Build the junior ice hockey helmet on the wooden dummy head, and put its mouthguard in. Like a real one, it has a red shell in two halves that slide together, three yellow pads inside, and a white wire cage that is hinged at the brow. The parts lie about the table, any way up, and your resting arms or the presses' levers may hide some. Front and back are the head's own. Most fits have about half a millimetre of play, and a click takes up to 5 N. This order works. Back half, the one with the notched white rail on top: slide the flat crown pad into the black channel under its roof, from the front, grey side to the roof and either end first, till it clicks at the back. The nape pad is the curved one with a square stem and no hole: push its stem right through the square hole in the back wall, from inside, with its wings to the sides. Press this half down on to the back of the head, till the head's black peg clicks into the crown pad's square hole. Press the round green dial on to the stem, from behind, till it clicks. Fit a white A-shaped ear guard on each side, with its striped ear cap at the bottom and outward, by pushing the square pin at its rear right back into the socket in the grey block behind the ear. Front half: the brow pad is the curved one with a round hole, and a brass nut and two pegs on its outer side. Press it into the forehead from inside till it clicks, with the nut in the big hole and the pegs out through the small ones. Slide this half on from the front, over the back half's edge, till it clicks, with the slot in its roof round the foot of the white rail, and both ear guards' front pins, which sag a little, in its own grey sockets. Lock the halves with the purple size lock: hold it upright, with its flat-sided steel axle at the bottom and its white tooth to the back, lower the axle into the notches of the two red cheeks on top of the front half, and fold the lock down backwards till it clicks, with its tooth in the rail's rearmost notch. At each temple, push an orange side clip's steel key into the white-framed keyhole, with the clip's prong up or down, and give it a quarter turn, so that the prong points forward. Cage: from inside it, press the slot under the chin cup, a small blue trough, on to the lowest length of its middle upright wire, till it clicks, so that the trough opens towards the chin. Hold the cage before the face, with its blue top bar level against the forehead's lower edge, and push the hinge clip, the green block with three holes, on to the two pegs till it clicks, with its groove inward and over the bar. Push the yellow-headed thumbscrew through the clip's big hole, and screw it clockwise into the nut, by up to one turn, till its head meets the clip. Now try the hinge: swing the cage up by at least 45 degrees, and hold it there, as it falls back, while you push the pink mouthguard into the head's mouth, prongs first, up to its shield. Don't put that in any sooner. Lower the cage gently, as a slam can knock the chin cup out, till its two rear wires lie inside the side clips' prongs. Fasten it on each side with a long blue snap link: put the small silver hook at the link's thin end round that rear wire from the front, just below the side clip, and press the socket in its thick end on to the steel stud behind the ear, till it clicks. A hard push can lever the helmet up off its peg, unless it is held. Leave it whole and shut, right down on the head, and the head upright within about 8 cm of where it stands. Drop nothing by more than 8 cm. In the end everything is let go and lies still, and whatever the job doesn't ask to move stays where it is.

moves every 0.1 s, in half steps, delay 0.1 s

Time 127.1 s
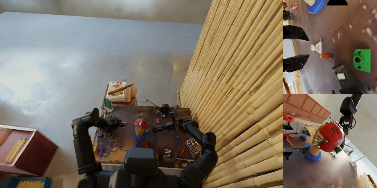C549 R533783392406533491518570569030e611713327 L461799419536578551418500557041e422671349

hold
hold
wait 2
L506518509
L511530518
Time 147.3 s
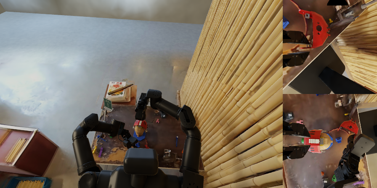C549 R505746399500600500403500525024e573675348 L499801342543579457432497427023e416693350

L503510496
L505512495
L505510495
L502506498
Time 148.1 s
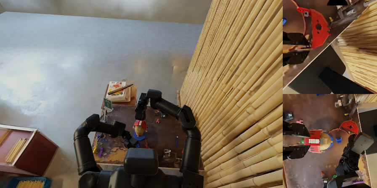C549 R505746399500600500403500525024e573675348 L500804340543580457432497427009e418694351

hold
hold
hold
hold
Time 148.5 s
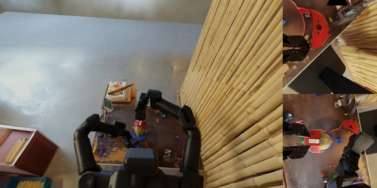C549 R505746399500600500403500525024e573675348 L501804341543580457432497427003e417694351

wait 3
L495490503
L490480508
R500500500500500500518 L484458519
R500500500500500500518 L481440525
R500500500500500500513 L490456518
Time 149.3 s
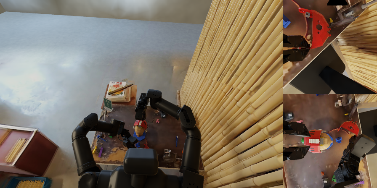C549 R505746399500600500403500525033e573675348 L497798343542580456432496427003e415691350

R500500500500500500505 L514462511502496490497
L534454505501492484497
Re494488499 L544440517502486478497
Re494488499 L547434521503484476497
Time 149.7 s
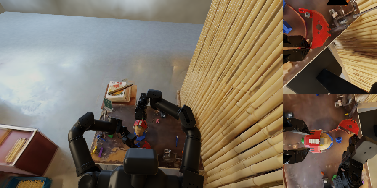C549 R505746399499600500403499525041e573674348 L500790345549577459435501424003e411687347

L537446519502486480497
L532444523504486478497e467504481
L531440530505482476497e462506476
L526450525504486480497
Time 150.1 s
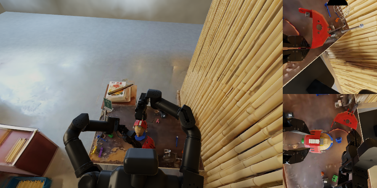C549 R505746399500600500403500525041e573673348 L507779350564569468446511417003e405687344

L521448527504486480497
L519440538506480479497
L514448535505484483497
R492474500499502504500 L506444540508482481497
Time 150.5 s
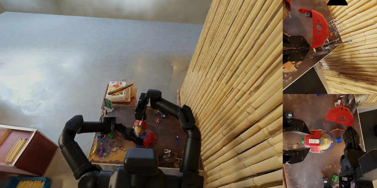C549 R505746399500600500403500525041e573673348 L510770357576561478459520411003e398687339

R484448501501504506500 L501432555509476477497
R466416506504508513500 L489424567510472478497
R454400507505512517500 L482424570512472478497
R447394512506518524500 L468426571514470480497
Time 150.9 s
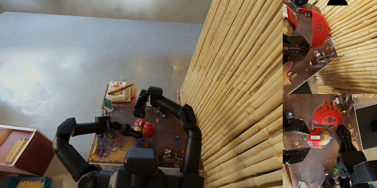C549 R501735400493600501405493530041e572669347 L509757368586550496478530407003e391687333

R442396513507520526500 L460428570514470480497
R444402516507520528500 L448432567515470485497
R444404518508522530500 L440434566515470487497
R458422518507520526500 L442442556514474489497
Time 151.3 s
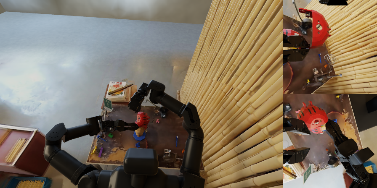C549 R489715403475597507413474543041e573663344 L499745383590539520503540408003e382688322

R469438514506516520500 L448454545514480492497
R473448515504516519500 L452460539511482494497
R477450514504516519500e515502497 L448458537513480494497
R483452515506516520500e519504498 L444460534513480494497
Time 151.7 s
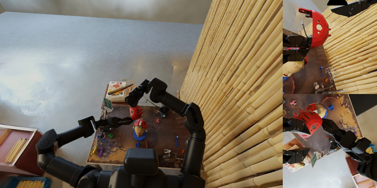C549 R482702406462591516425460552041e575660343 L488736392587533537520546414003e376690312

R481456515504516521500 L445460532513482496497
R487466516504516519500 L443462530513482498497
R493472517504516519500 L441460529515482497497
R495476513505514517500 L446464526515482497497
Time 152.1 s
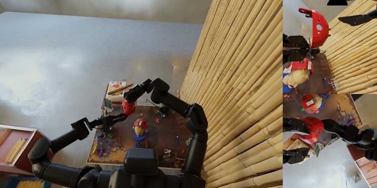C549 R478695410452584524438448559041e578660342 L476730398581528551532553421003e372694303

R498484508504510511500 L464474515508488500497
R499502504503508507500 L472478509508492500497
R501512506502508509500 L472480509510492500497
R503516505500506508500 L471484511508492500497
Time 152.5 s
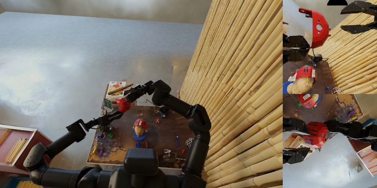C549 R478693412447579531447441561041e582660341 L468727402576525560538557427003e370697296

R505514505499506506500 L478484508508494500497
R504510503501504504500 L480484506506494501497
R502508502501504504500 L485486505506496501497
R502508502 L489486504506498499497
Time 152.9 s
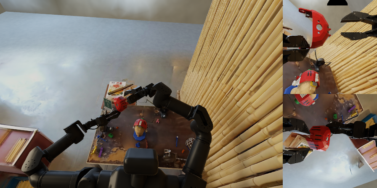C549 R478695413445577533452438563041e584662341 L463726403573524564541560431003e370699292

R502508502500502502500 L487488506504496499497
R502508502501504504500 L487490506504496499497
R504508503 L489488504506496499497
R502506500 L493488503
